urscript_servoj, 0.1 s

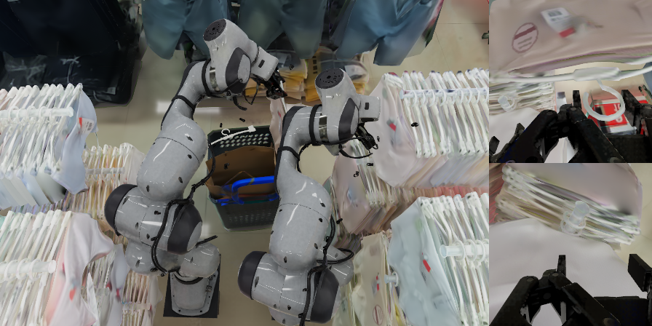R joints -30 -46 16 -137 -15 105 42, 338 -357 1064, 7 -48 -87, 87 47 -18, 69. L joints -17 -16 -5 -110 -31 115 70, 483 -104 1130, 19 -55 -81, 98 13 14, 47. Camera -260 -13 1983, 48 2 -88, 3 -100 -1
servoj([-0.5314, -0.7947, 0.2824, -2.3841, -0.2698, 1.8335, 0.7288]) # right
rq_move(55) # right
servoj([-0.2972, -0.2865, -0.0846, -1.9218, -0.5437, 2.0069, 1.2162]) # left
rq_move(118) # left

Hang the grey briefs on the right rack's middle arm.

servoj([-0.5500, -0.7215, 0.3278, -2.4059, -0.2796, 1.8885, 0.8090]) # right
rq_move(57) # right
servoj([-0.2820, -0.3078, -0.0605, -1.9188, -0.5307, 1.9790, 1.2316]) # left
rq_move(205) # left
